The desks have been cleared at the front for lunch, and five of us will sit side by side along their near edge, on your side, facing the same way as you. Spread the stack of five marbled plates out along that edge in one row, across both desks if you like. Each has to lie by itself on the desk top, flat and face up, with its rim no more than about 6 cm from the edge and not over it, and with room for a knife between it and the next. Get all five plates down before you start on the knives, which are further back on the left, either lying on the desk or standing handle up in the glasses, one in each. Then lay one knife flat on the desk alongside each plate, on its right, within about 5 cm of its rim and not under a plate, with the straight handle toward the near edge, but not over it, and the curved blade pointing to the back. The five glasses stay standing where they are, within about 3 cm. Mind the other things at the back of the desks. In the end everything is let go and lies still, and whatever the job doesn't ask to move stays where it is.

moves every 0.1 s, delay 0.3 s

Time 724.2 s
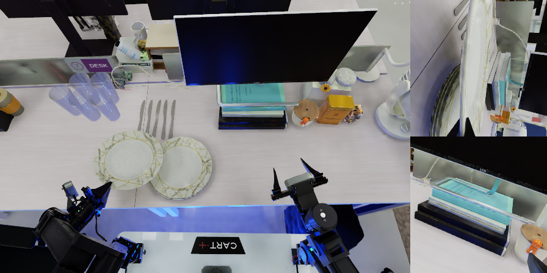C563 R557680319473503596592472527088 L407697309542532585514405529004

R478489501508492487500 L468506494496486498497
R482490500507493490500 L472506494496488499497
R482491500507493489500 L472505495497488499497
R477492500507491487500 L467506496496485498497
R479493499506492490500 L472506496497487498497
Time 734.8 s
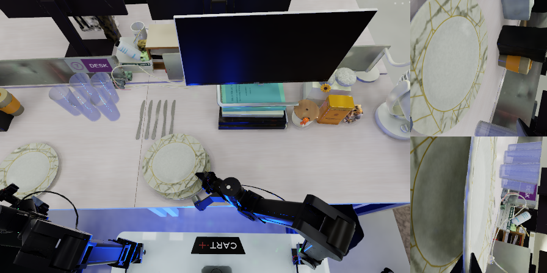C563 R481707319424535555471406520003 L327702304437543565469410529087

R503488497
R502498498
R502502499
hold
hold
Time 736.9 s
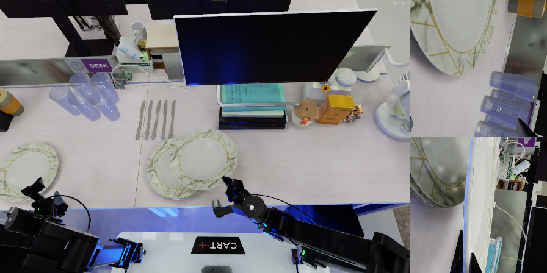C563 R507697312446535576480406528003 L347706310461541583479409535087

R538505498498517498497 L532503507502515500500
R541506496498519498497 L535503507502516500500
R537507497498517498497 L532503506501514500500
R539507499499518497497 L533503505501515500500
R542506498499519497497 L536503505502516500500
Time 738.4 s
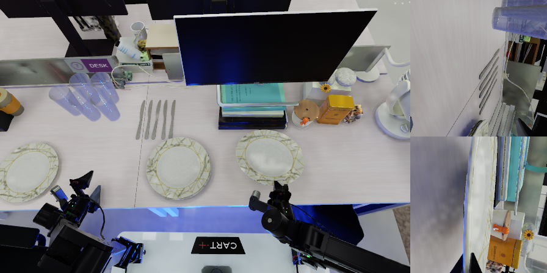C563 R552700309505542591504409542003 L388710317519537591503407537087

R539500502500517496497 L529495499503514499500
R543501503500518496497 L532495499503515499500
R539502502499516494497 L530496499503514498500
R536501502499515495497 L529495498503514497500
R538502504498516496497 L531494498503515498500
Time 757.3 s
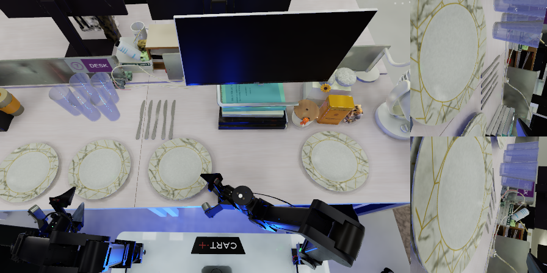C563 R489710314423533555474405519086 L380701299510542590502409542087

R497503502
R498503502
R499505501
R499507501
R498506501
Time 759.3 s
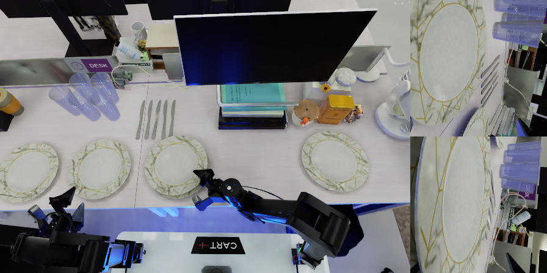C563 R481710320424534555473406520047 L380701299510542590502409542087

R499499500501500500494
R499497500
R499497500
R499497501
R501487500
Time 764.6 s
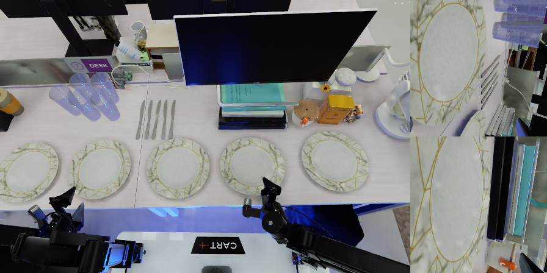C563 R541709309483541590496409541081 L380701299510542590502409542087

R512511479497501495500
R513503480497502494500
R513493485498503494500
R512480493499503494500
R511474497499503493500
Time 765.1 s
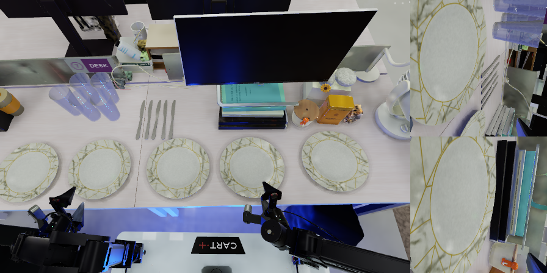C563 R541708303481541589496409541086 L380701299510542590502409542087

R510486499499502493500
R510502498499501492500
R509510498498501492500
R507509499499501493500
R506508499499501494500
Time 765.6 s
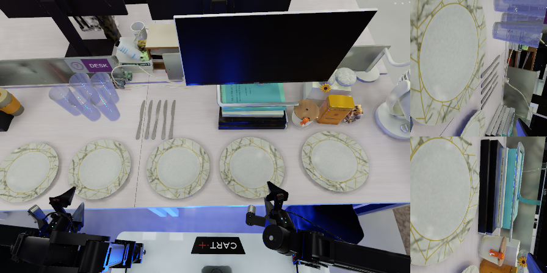C563 R542696301482541589498409542086 L380701299510542590502409542087

R506508499499501494500
R506506499499501495500
R504504500500500497500
R502503500
hold
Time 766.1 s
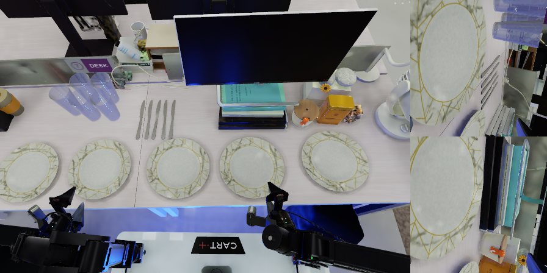C563 R543698301484543589494410543086 L380701299510542590502409542087

hold
hold
R501501502497504502500 L507502507497505501500
R503502504495508504500 L514503515494509502500
R504502505492512507490 L520504521491512503490
R504503505490514509490 L521505523490513504490
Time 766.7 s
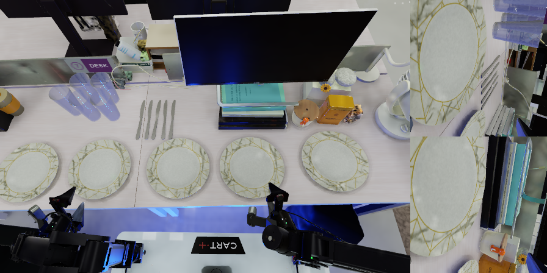C563 R544699301486544589493410543086 L380701300511542590503409542087

R503505505489515510488 L521506524489513504489
R504505505489514510493 L521506524489513504493
R504505505489513510491 L520505523490512505491
R503504504490513509494 L518505521491511505494
R503505503490513509490 L518505522491511506491
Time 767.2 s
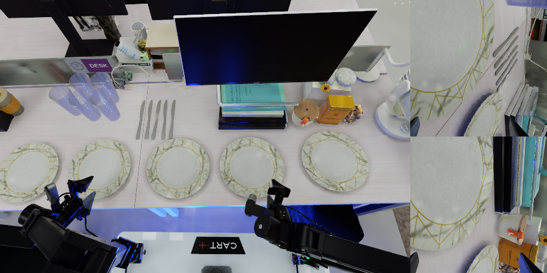C563 R546700304500553585511416553073 L391703310528555579518417552074

R504505504490514510493 L519506524490512506493
R503505504490513509491 L519506523491512507491
R502504503490512509494 L518506522492511507494
R503505502490513509491 L518505523493511508491
R504505503489515509493 L519506524493511509494
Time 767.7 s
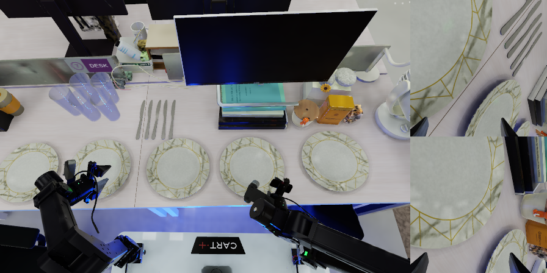C563 R549701307511565575534427559059 L402705322538569562538427557060

R503505503489514509491 L519506524493511509492
R502504502490512509494 L518506523494510509494
R503504502490513509491 L518505523494510510491
R503504502489514509493 L519506523494511511493
R502504502490514509491 L519506523495511511491
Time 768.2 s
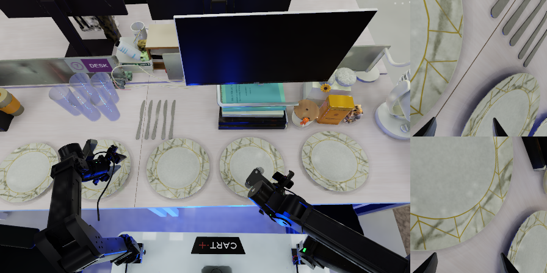C563 R551703311517577562556441558045 L412707333540580545558440554046

R502504501490512508494 L518506522495510510494
R502504501490513509493 L518506523496510511493
R503504502489514509495 L519506523496511511495
R502504502489514509495 L519506523497511511495
R502504501490513509500 L518505522498511511500
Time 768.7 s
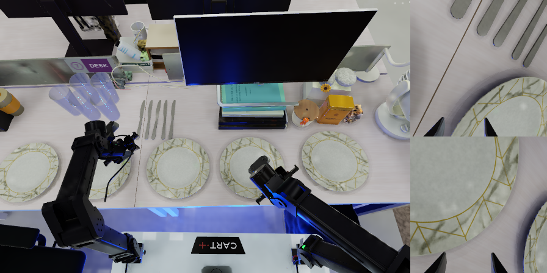C563 R552704313519587546574456551032 L423710345535588532577454545033

R501504500490513509500 L519505523499511512500
R502503501489514509500 L519505524499511513500
R501503501489514509500 L519506523500511512500
R501503500490513509500 L517506522500511512500
R501503500490514509500 L518505524501511512500
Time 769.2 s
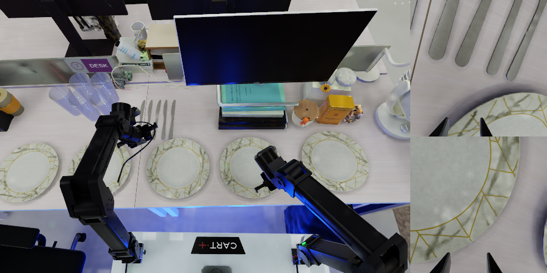C563 R554706316517594529588472538027 L434712358525594523590469530027

R501502501489514510500 L518505524502511512500
R499501498492509507500 L510503514501507508500
R499501497493508506500 L507503512501505507500
R499501498493509506500 L506502514502505508500
R500501500493509507500 L509503515502506508500
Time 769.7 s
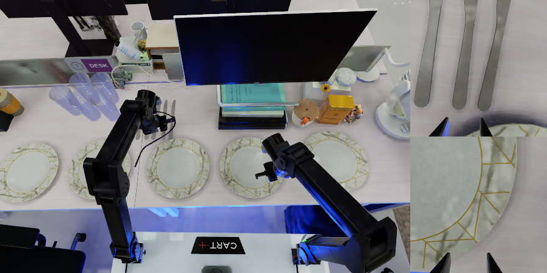C563 R556707319510599513597487520027 L445714369513597521598484512027

R499500498494507505500 L508502509501505505500
R498500497495505504500 L504501508501504505500
R498500496495504504500 L502501508501503505500
R498499497496504504500 L502502508501502505500
R498499497496504504500 L503501506501502504500
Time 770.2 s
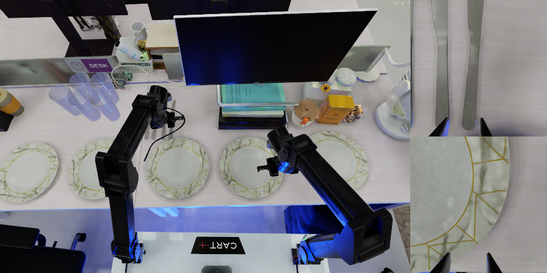C563 R557708320506600505599494509027 L450715375508597523600491503027

R498499497496503504500 L502501506501502504500
R498500496496503504500 L502500506501503504500
R498499496497503503500 L502501506501502504500
R497499496497502503500 L500501504501501503500
R497499497498502502500 L498500502
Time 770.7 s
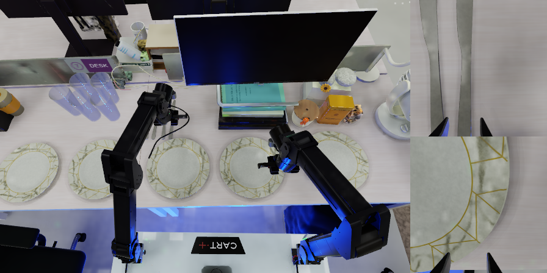C563 R558708321503600501600497504027 L452716378505597524600496499027

R497499496498501502500 L497500501
R498499496 L497500502
R498499497 L497500502
R499499498 L497500501
L498499501
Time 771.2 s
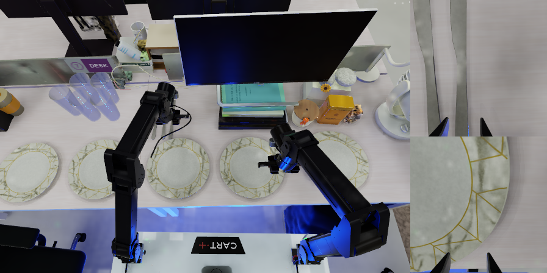C563 R558708321502600500600499502027 L454716379504597524600497497027

hold
hold
hold
L498511505
L497523509
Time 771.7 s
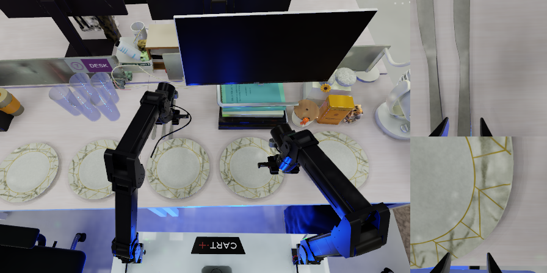C563 R557708320500600499600500502027 L453716379502597524600499497027

L497528509
L498525507
L500516505
L501512504
L500507501500499500493
L500504500500499500493
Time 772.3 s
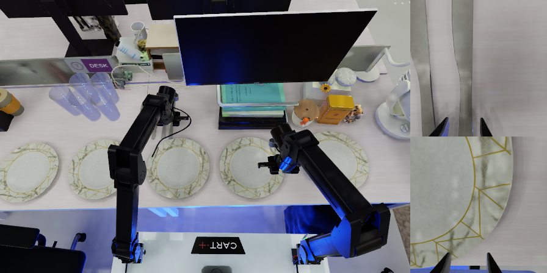C563 R557708320500600499600500502027 L452725382502597524600499497027

L500502500500499500476
L500502499500499500479
L500502499500499500490
L500502499500500500490
L500502499499500500490
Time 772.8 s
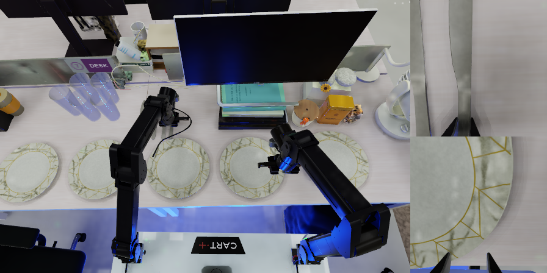C563 R557708320500600499600500502027 L452727383502597525600499497011

L500492499
L500481499
L500471497
L500468494
L500478494
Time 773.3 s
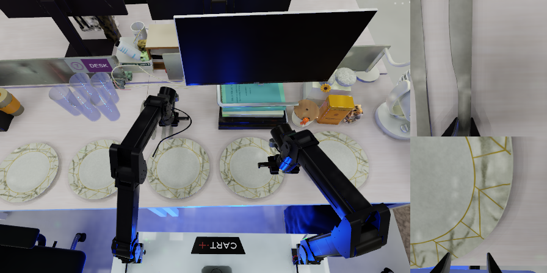C563 R557708320500600499600500502027 L452726383502597525600499497011

L500486497
L500493499
L501494499
L501494500
L501494500
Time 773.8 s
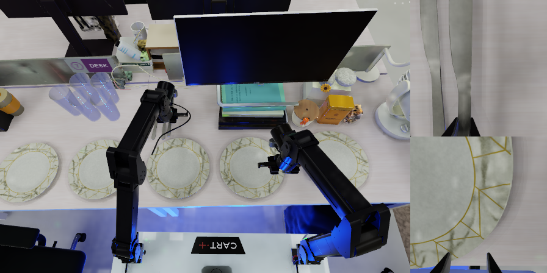C563 R557708320500600499600500502027 L452718382501597524600499498011

L501495500
L501497500
L500498500
hold
hold
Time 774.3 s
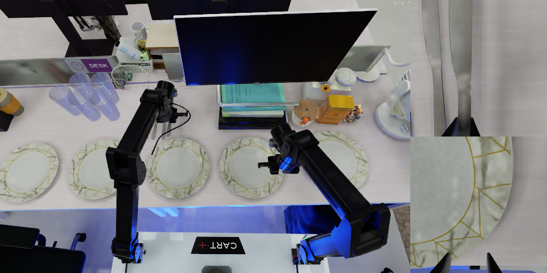C563 R557708320500600499600500502027 L452717382501597524600499498011

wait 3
L509500488
L518500476
L523500475
L522501476502499500490
L520503475
L519502475
L521502474
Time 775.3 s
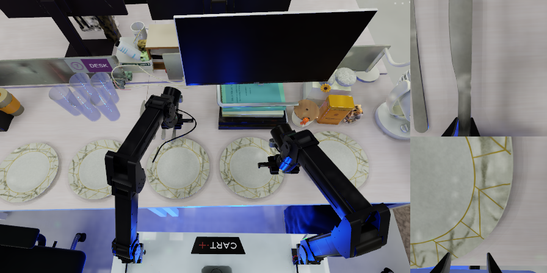C563 R557708320500600499600500502027 L459716373502597524600499497011

L521502473501498500490
L520502474
L520503474
L520503472
L519503473
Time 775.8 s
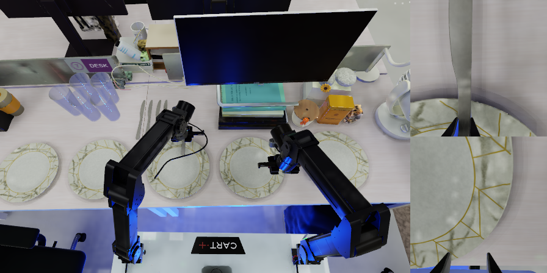C563 R557708320500600499600500502027 L469716359502597525600498498011

L520503473500498501490
L520503473
L518503473500497501490
L519503472
L519504471
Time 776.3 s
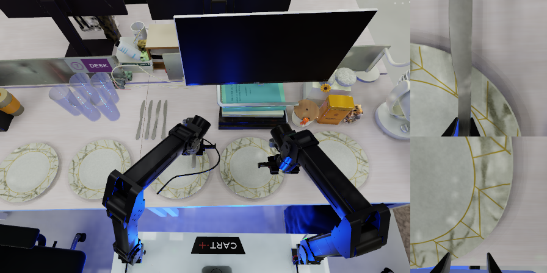C563 R557708320500600499600500502027 L480716345502597525600498498011

L518504472
L518504472
L518504471
L516504472500497502490
L514515476500497502490
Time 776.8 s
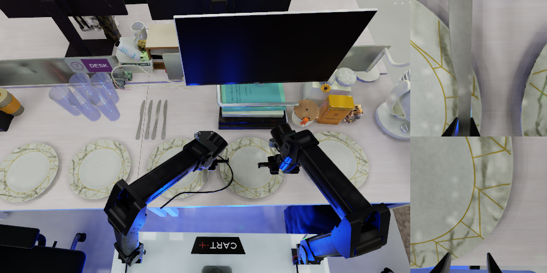C563 R557708320500600499600500502027 L491716331502597525600498499011

L511527480
L505523489
L501520497
L498519502
L497517502501499502515
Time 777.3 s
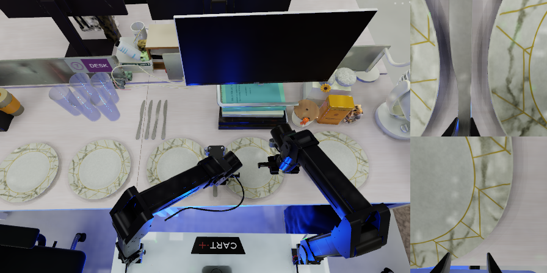C563 R557708320500600499600500502027 L499721318502597525600498500011

L497510502501500502515
L498506502501500501511
L497506501
L497505501
L497504501
